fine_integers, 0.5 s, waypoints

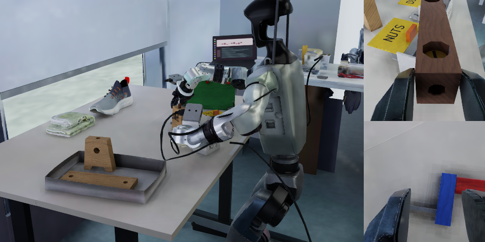R 422 -133 68, 54 -23 -81, -37 -93 1, 36. L 172 174 93, 15 -93 -33, -99 -16 1, 28. Camera -339 1240 549, 45 -83 -33, -88 -47 0
42179,-13312,6820,28172,-5382,9133,3646,17153,17396,9332,15892,-13380,11189,2804

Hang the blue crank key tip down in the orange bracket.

39412,-13529,6107,27584,-7584,8553,3580,17163,17415,9322,15902,-13379,11190,0
